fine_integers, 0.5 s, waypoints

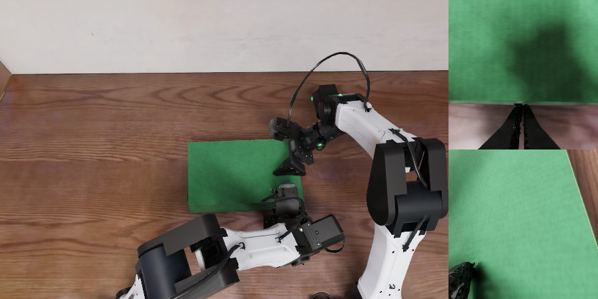R 378 -93 90, -8 69 -72, 99 -5 -16, 93. L 246 -93 41, 69 2 -72, 4 -100 1, 0. Camera -13 41 818, 50 1 -87, 0 -100 -1
37791,-9287,8987,-18348,-16321,-5712,9320,24647,-9305,4122,-29066,-681,-11659,0

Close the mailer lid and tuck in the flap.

37323,-9240,7326,-18325,-16422,-4942,9310,22000,-6077,7977,-29103,-557,-11504,0
